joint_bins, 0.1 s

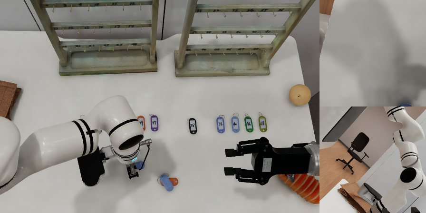R joints 13 82 -97 -58 138 101 -151, 255 -157 309, 1 100 -10, 71 6 70, 36. L joints -75 -112 156 50 -81 -62 191, 299 42 33, -5 -2 -100, 96 28 -6, 36. Camera 151 3 866, 36 -5 -93, -2 -100 4

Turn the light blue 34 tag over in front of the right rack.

128 128 128 128 128 128 128 147 129 126 129 125 128 129 129 148
